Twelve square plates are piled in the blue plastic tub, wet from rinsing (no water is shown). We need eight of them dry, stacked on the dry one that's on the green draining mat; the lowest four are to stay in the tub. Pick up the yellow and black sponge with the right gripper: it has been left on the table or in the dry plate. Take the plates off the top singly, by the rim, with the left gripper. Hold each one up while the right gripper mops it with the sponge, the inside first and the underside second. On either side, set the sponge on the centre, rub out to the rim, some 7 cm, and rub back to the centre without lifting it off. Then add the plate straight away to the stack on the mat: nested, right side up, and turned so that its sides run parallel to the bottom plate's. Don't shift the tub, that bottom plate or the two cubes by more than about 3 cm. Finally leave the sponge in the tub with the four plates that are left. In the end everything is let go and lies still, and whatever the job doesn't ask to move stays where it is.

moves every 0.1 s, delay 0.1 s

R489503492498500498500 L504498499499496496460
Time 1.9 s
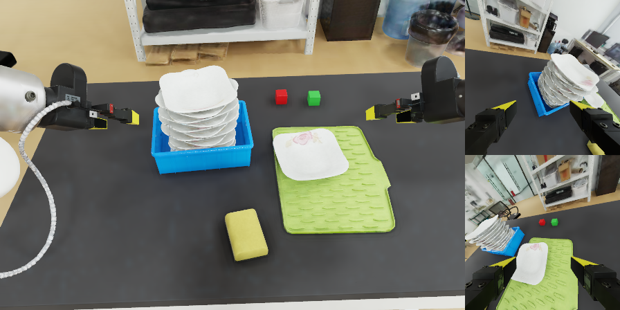C545 R577632402449566555586539533085e641531278 L441630401548568555588464468085e359547274

R478505485496500495500 L507496497497493491460
R468507480495499493500 L512497494497493490460
R468507480496499493500 L512498494497492490464
R471507480496499493500 L513499493496492489477
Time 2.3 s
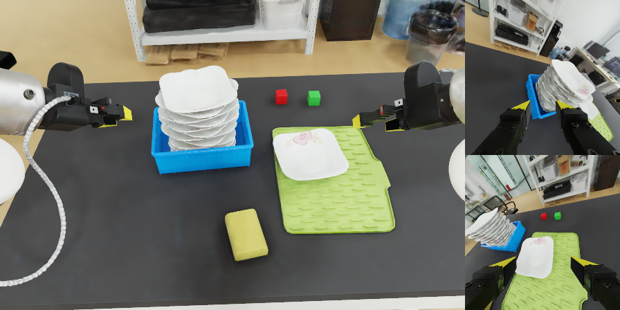C545 R567634396454573551589535530085e630526277 L443628401550563559585451480024e358548274

R471508479495499493500 L514499493496493489491
R470507480495499493500 L514498493496493490500
R470507480495499493500 L513498493497492490500
R470507480495499493500 L513498494497492490500
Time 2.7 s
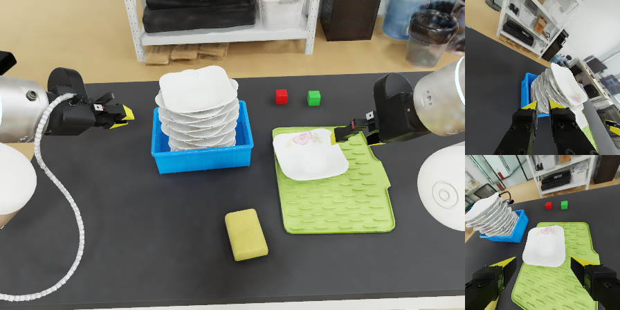C545 R556637388461580545592530527085e613519275 L446625400551558564578438493016e358551276

R470506480496499493500 L515499493496493489500
R470506480496499493500 L514498494497493489500
R470507480495499493500 L513498493497493489500
R470506481496499493500 L514500493496493489500
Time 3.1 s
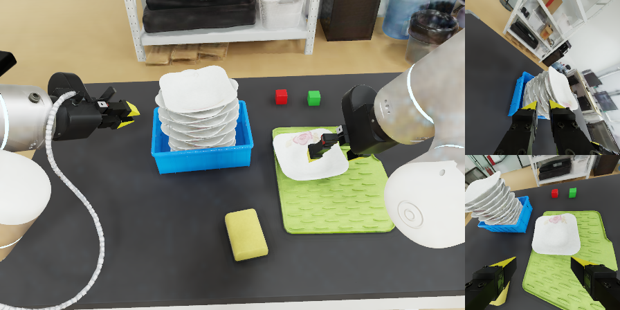C545 R546640380467586540594524525085e600516272 L450624398552553567569428504016e357553278

R469504482496499494500 L513499494496492490500
R468505481496499494500 L514498494496492490500
R468504482496499494500 L516497493497493490500
R467505481496498493500 L517497494497494489500
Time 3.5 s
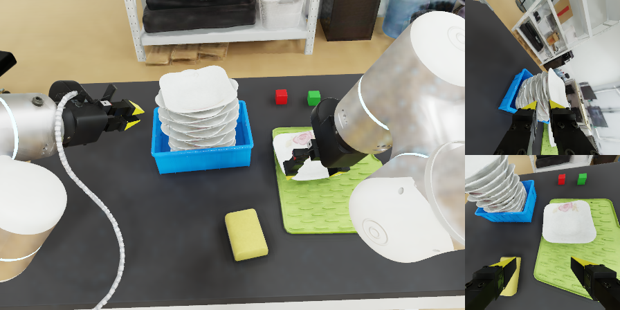C545 R535643373475591533596518523085e588515268 L452622397550549572556419516016e358556282

R467504482496498494500 L516499494496493489500
R467505482496499494500 L513500495496492489500
R467506482496499495500 L516499495497493490500
R466506482496498495500 L517498496497493490500
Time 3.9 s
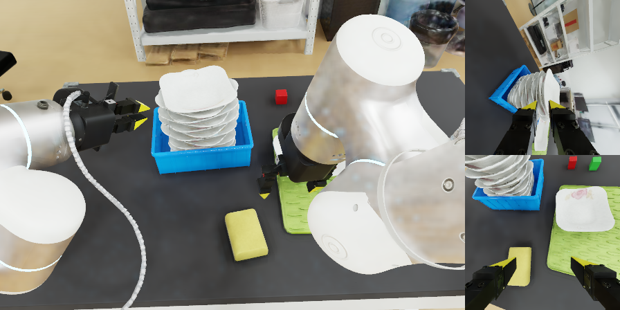C545 R524646365484595526597511522085e579515265 L456621396548544576540412526016e359560286

R467507482496499494500 L518499496497493490500
R478503490498499497500 L515499496498497494500
R480504492499498497500 L515501498498499495500
R483508491497500497500 L510500501498497494500
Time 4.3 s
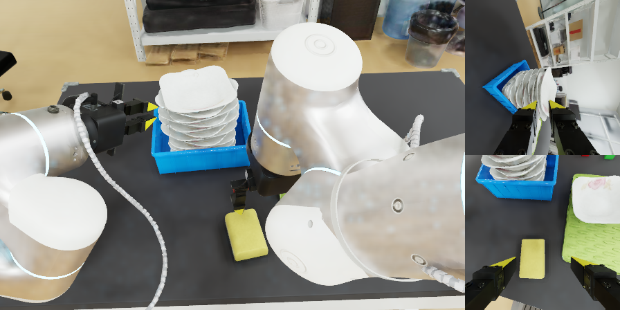C545 R514648359490597522597505522085e572516263 L460620395546542579527409532016e362563291

R481508489497499497500 L511500502498497495500
R487504494 L508501502499498497500
R492507498499500499500 L508501504
R495510499 L507503506
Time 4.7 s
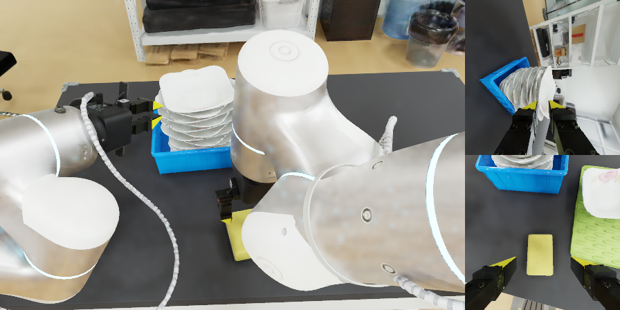C545 R508651356493598519597503523085e568518264 L463620396545541580521409535016e364565294

R496511499499500499500 L506502507
R497509499 L504502506
R497507500 L503503505
R497506500499500499500 L503503504
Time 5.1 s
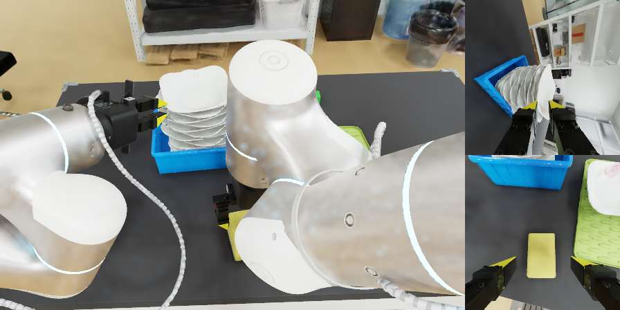C545 R507654356494598518597502523085e565519265 L465621398545540580520408535016e365567296

R497506500 L503503504
R497506500 L502503504
R498506499 L502503504
R498504499 L501503502
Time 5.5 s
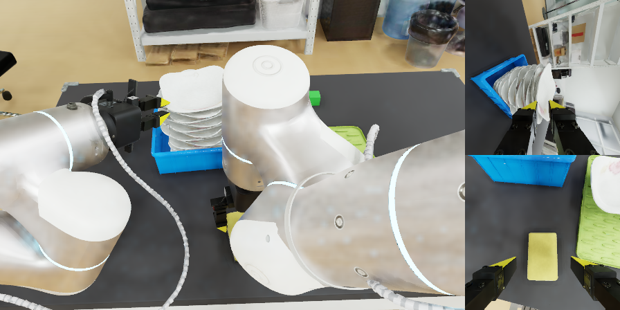C545 R506656356495598517597501523085e564520266 L466621399545540580520408535016e366568297

R499502499 L501502501
hold
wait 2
R498510502 L502505507
R497519504 L505509513
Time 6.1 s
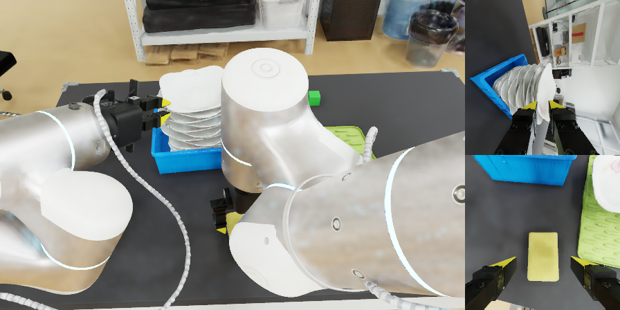C545 R506657356495598517597501523085e563521267 L466622400545540580520408535016e367568298

R499526504 L508510515
R498526504 L509509515
R498521503 L509508513
R498517502 L507507511
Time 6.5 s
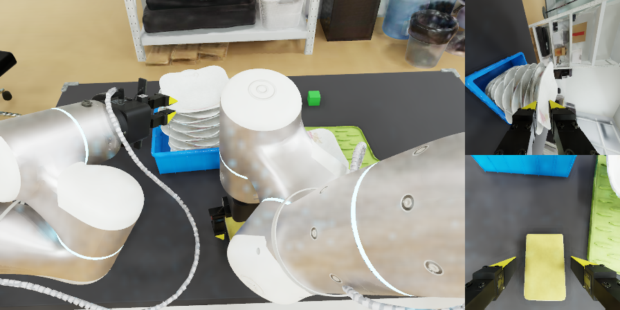C545 R505666357495598517597501523085e558525271 L468625406545540580521408535016e370572302

R498509501501500500460 L505504506499500500484
R500504500501500500460 L502502502499500500484
R501501499500500500460 L501499501500501500493
R501500500500500500460 L500499501500500500493
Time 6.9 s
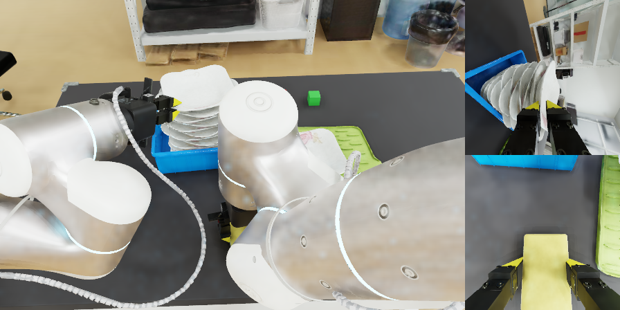C545 R504669358494598518597502523056e556527272 L470627408545541579521409536008e372573303

R500499500500500500460 L499499501501500500493
R500499500500500500460
R501485501 L500488500
R501471501 L501474500
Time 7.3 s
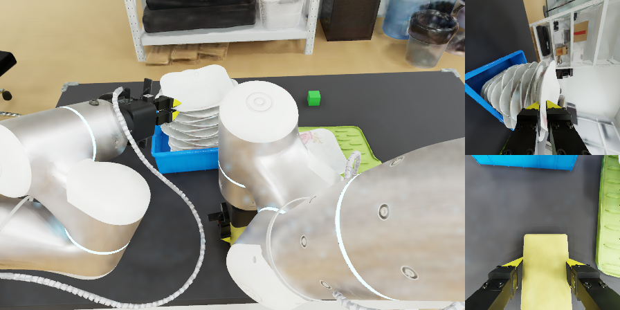C545 R505669357495598517597501522056e557526271 L470627408545541579521409536008e371572303

R503454507508499505490 L508463498502503501493
R508445511514498510490 L514459497503507502493
R520456508512498508490 L517468496503506502493
R524467508510499506490 L515477497503504501493
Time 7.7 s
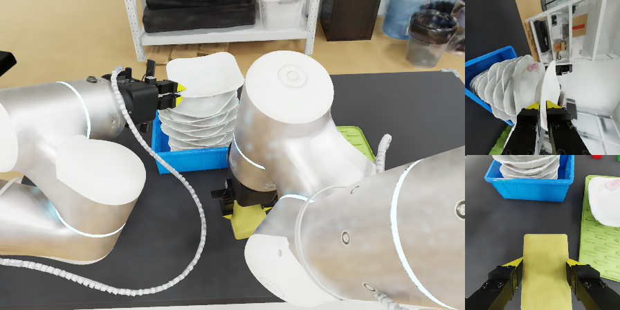C545 R506651361485595529596507525056e563519264 L474616407549541577523409534008e373563300

R523471509509500506490 L518486496502504501493
R515482505505500504490 L511491498502502501493
R515482506505499504490 L513492498502503501493
R516475510508498506490 L517493496501504501493
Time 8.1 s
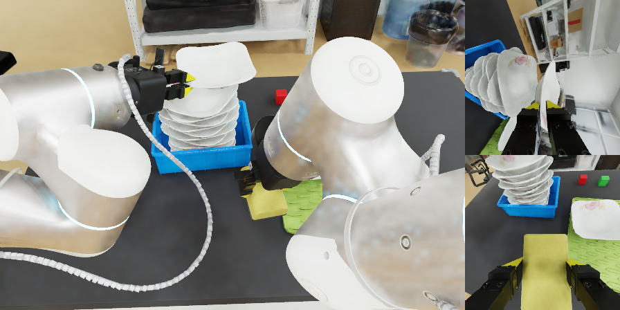C545 R513641364478589539595512528056e569515258 L479611406552540575526408531008e375560299

R521471512509500507490 L520492496502504501493
R516483507506500504490 L514493497502503501493
R516484507506500503490 L515495497501503501493
R518477510508499505490 L517494497501504501493
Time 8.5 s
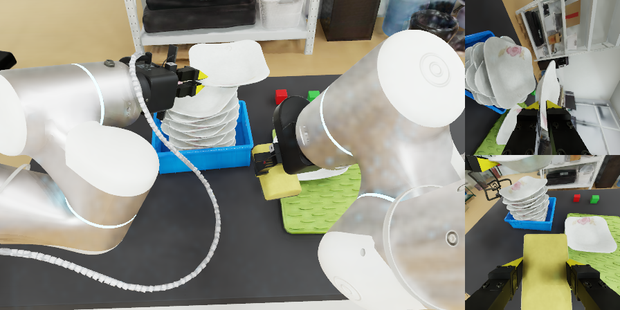C545 R519632368470582548594516531056e574513256 L485609405555540573529408528008e378558300

R522472512509499507490 L521493496502504501493
R516483507505500505490 L514495497
R516484507505500504490 L515496497501503501493
R518477511508499506490 L518496497501504501493
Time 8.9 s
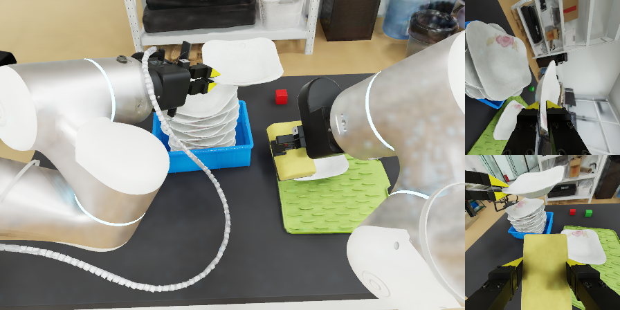C545 R525622372463574556592519535056e580511256 L491607403558539571531408525008e380557300

R523474513508499507490 L520494496501504501493
R516486508505500504490 L515496497501503501493
R516484509505500505490 L515495497502503501493
R518478511508499506490 L517496497501503501493
